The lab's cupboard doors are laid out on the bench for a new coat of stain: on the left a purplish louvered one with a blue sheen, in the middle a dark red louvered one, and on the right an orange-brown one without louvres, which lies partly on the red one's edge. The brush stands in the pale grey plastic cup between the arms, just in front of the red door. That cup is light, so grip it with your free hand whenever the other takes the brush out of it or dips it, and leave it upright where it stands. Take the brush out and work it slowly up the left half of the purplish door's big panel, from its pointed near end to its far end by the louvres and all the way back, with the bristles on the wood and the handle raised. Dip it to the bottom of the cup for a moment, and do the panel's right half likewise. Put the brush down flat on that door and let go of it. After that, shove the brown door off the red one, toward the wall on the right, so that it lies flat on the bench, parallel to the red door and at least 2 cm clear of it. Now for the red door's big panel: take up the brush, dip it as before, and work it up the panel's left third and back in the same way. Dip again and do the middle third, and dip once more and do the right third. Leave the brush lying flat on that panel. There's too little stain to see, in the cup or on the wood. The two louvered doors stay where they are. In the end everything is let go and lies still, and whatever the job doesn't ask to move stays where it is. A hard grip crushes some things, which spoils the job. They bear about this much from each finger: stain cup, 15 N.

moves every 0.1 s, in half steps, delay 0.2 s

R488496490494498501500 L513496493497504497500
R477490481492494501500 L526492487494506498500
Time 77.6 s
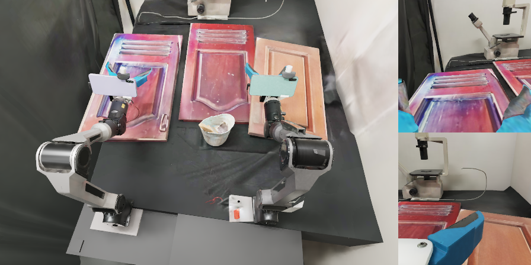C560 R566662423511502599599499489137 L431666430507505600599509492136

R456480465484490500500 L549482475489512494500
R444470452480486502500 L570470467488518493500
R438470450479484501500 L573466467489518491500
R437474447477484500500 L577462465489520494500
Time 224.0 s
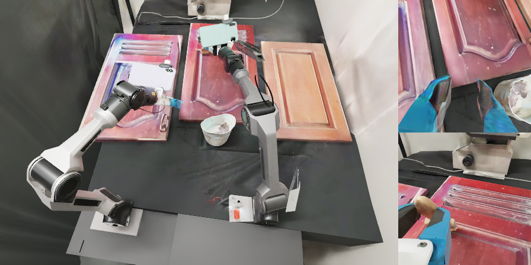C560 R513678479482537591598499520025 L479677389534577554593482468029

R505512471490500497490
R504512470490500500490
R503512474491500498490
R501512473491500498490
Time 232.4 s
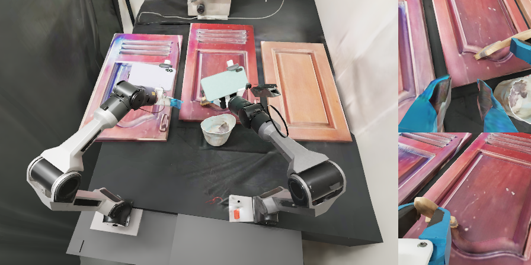C560 R511676400470555578593498536026 L479677389534577554593482468029

R502526463493496497490
R501518470490498497490
R502510478490498497490
R502502481490500497490
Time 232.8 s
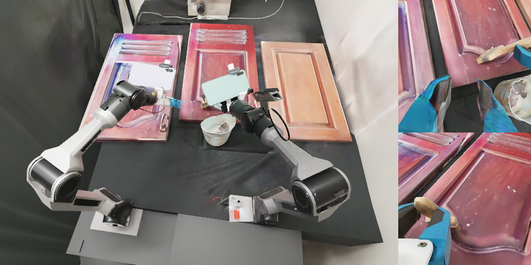C560 R511676397470555578593498538026 L479677389534577554593482468029

R501496486493500497490
R502490488494500498490
R503492493
R501494496
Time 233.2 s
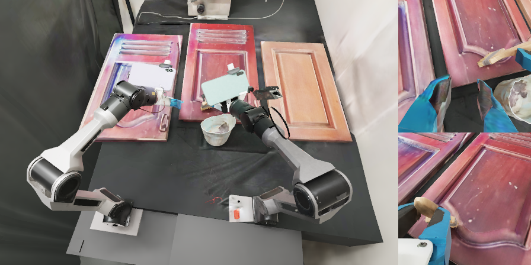C560 R511676395470558576593499538026 L479677389534577554593482468029

R501494498
R501494498
R501494498
R501494498
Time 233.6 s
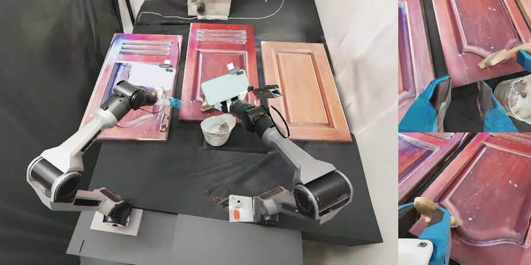C560 R512676395470558575593498538026 L479677389534577554593482468029

R500494500
R500496500
R500496500
hold
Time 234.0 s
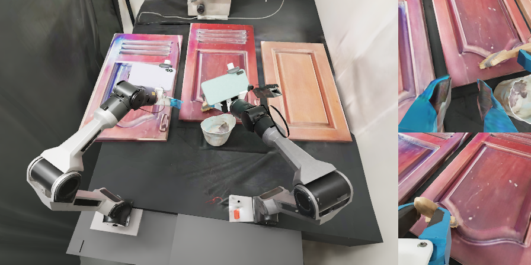C560 R512676395470559575593498538026 L479677389534577554593482468029

hold
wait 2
R503488500
R504478498
R516456490507502503490
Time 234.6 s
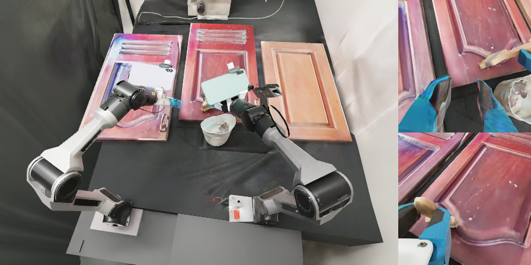C560 R512675395470559575592498538026 L479677389534577554593482468029

R528440481513506506490
R528450484512506504490
R538458479511508506490 L508502496
R548464472510510503490 L513504493502502501500
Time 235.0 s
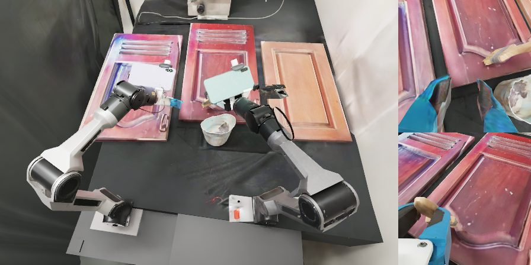C560 R514665393469552580593498537026 L479677389534577554593482468029

R557458464512512504490 L518504491501504498500
R540472476507508503490 L516504493
R543470478500508500490 L527508486502508501500
R547468474494510498490 L542514477502512501500
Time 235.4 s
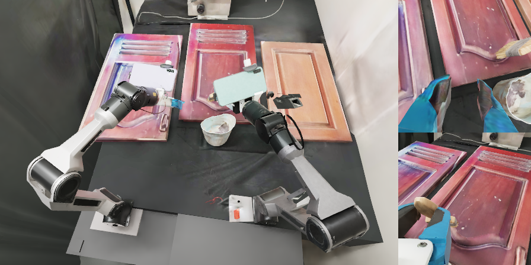C560 R521656388472545585595498532026 L480677389535576554593481467029

R552454467488512498490 L554516472500514500500
R536462478493510499490 L536516480500510500500
R527462470488506498490 L546518478502512501500
R523462459484504497490 L561526469502516501500
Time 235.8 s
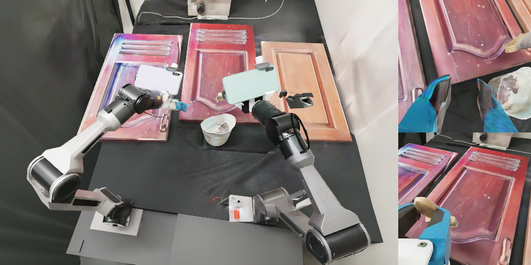C560 R528649384477548584596498527026 L486677385539576553590481461029

R520468462484502495490 L559526471500514500500
R496476451485494496490 L561530469500516500500
R475486441484484495490 L561532469499516502500
R473496450487486497490 L550530473500512503500
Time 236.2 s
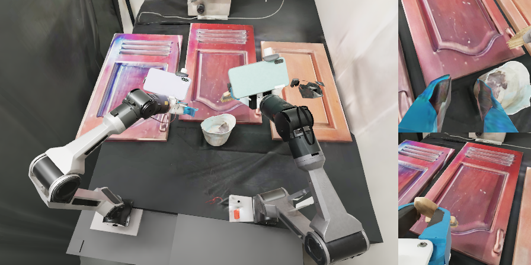C560 R531642378479554581596498526026 L495679381543575550587480455029

R469504449488482496490 L540536479500510503500
R466510452490480497490 L529542483499506502500
R472510462491484498490 L522538489
R477510471493486499490 L515542491
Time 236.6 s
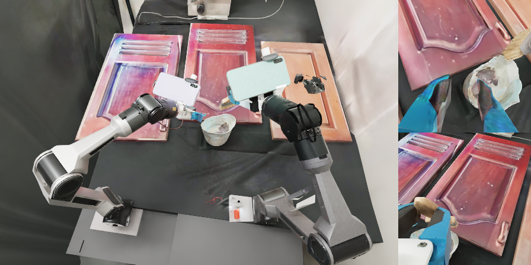C560 R527641369473560575593497536026 L502683377546575548584480450029

R482508481494490501490 L512542494
R484508485496490499490 L509542495
R490506490497494500490 L508540493
R495504496 L508536493
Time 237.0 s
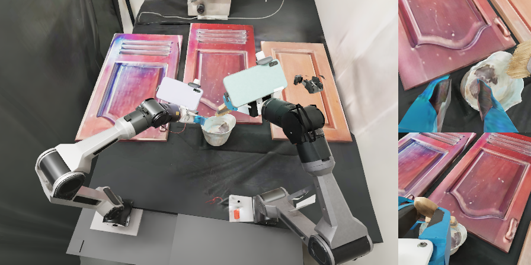C560 R524642366469562572591498541026 L503687377546575547584480450029

R497504497 L508534493
R497504500 L507532495
R497506500 L507532495
R496506499 L507532495
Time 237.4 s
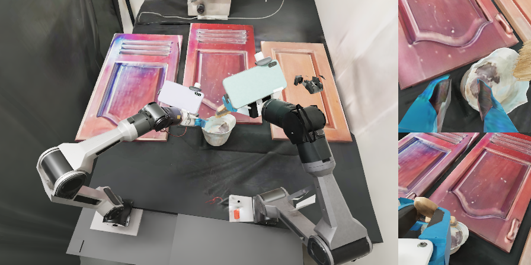C560 R524642366469562572591498542026 L504690376546575547584480450029

R497506500 L507526495
R498506499 L505520494
R498504499 L505516494
R500506500 L505516494
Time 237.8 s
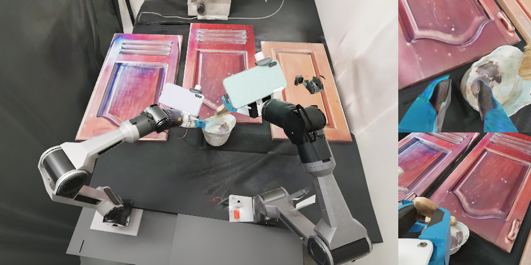C560 R523642366468562572591498542026 L504692376546575547584480450029

R500506500 L504516495
R500504500 L504516495
L502514494
L501508496
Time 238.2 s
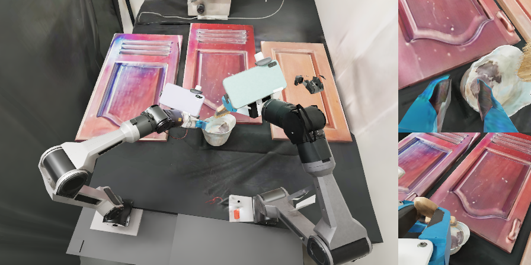C560 R523642366468562571591498542026 L504693376546575547584480449029

hold
hold
hold
L500500500500500500478
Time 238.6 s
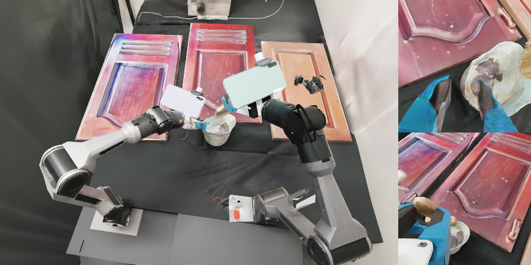C560 R523642365468562571591498542026 L505694375546575547584481449029

L500500500499500502478
L500500500499502502490
hold
hold
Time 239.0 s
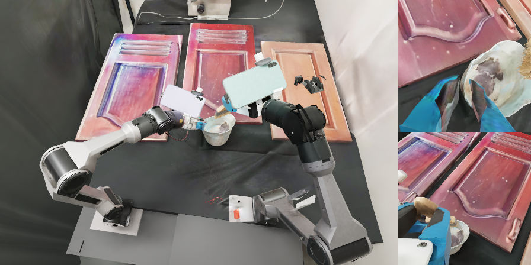C560 R523642365468562571591498542026 L505694375546576547584481449008

hold
hold
hold
hold
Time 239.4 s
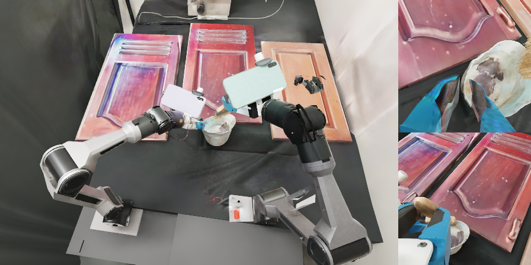C560 R523642365468562571591498542026 L505694375546576546583482448008

hold
hold
R498506499
R496512499
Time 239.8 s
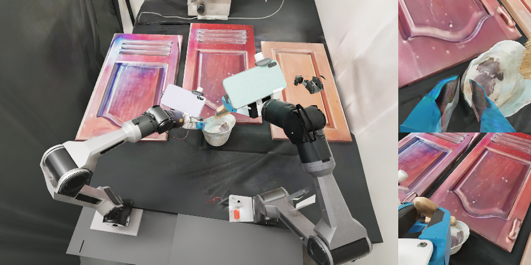C560 R523642365468562571591499542026 L505694375546576546583481448008

R491530498
R488540498
R490552500
R492558501504502501490
R496566505504502501490
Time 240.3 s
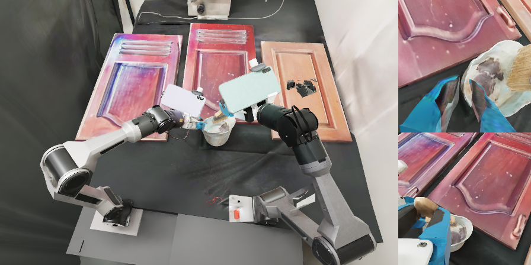C560 R521652364468565569590499543026 L505694375546576546583481448008

R497572507502500501490
R498572509
R495572509
R494566508
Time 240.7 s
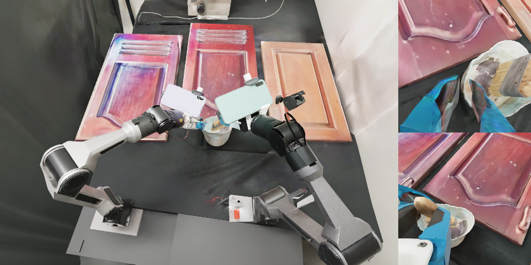C560 R521665364469566568590498543026 L505694375546576546583481448008

R494558508506500502490
R495530506
R495520506
R497520507
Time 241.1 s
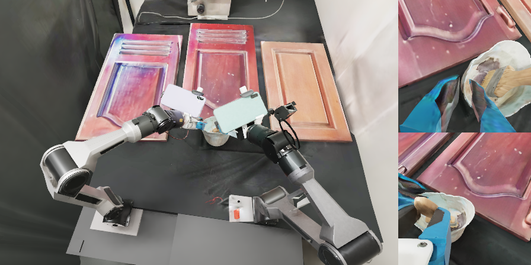C560 R520677364469567567590498543026 L505694375546576546583481448008

R498514506
R498514506
R500522503500500500490
R503520500
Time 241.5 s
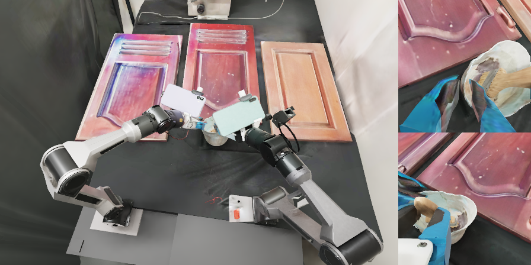C560 R519679366468564569590499543026 L505694376546576546584481448008

R503520497
R505522497
R505518497
R507514495
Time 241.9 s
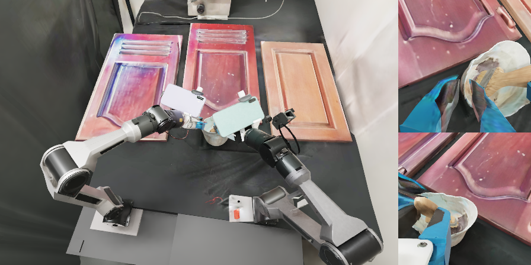C560 R519679366467563570590499543026 L505694376546576546583481448008

R507504495
R507496495
R507492495
R507490495
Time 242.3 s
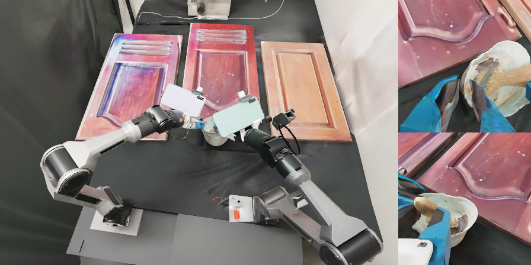C560 R519679366467564570590499543026 L505694376546576546583481448008

R504492498
R503494500
R502494501
R500494503
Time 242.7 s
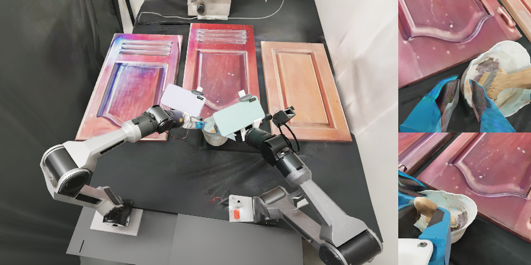C560 R520679365468566568590499543026 L505694376546576546584481448008

R500494503
R500494503
R500496503
hold
hold
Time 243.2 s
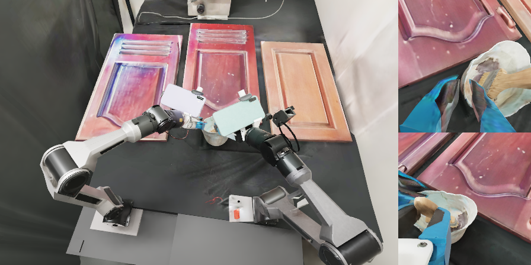C560 R519679365468565568590499543026 L505694376546576546584481448008

hold
R502486501
R502472501
R504444498503500500490
R504422495503502503490
R505404494
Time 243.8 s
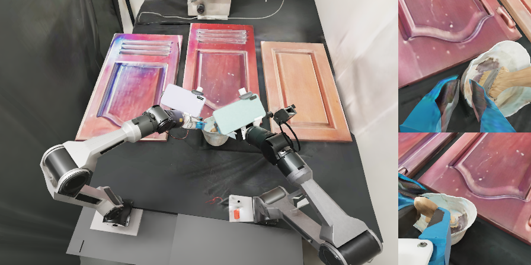C560 R519674365468565569590499543026 L505694376546576546584481448008

R506392492506502502490
R508388491
R508390491504502501490
R514404501503504503490
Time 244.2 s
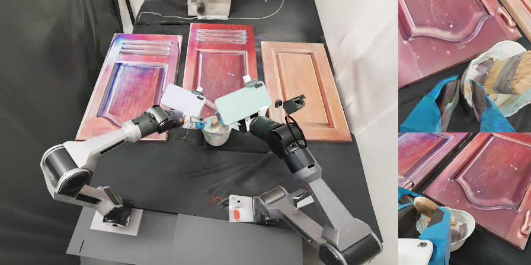C560 R520657365468562571591498543026 L505694376546576546584481448008

R521418515503510503490
R535454539504516501490
R541480554506520502490
R534496543505516504490
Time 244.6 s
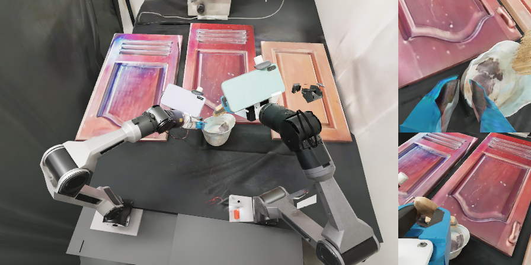C560 R525640368471558576593498537026 L505694376546576546584481448008

R531508551509516505490
R531522561512516504490
R523524552509512505490
R514536553513510506490
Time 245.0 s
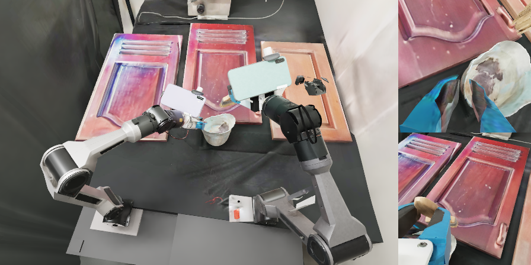C560 R530641376478556580596498528025 L505694376546576546584481448008

R506552553516506505490
R499548546518504507490
R490550544515502504490
R479550545512498504490
